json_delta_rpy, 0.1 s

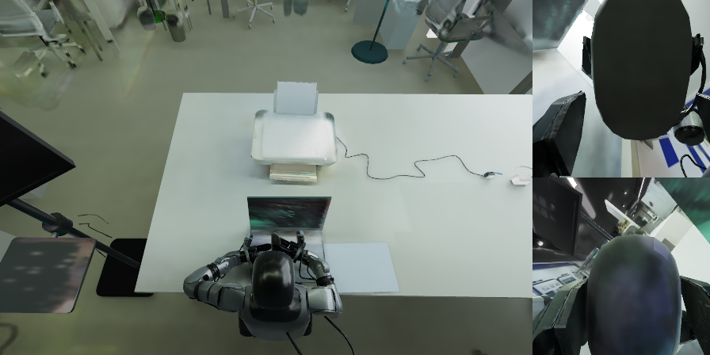R 232 2 144, 34 90 28, 63 1 -78, 64. L 203 15 121, 20 -97 15, -64 -1 77, 79. Camera -92 21 1204, 51 2 -86, 3 -100 -1

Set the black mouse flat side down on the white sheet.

{"right": {"position": {"x": -0.8, "y": -3.6, "z": -1.0}, "grip": 0.28}, "left": {"position": {"x": -1.1, "y": 3.9, "z": -0.2}, "rotation": {"roll": 0.3, "pitch": -0.4, "yaw": 0.3}, "grip": 1.00}}
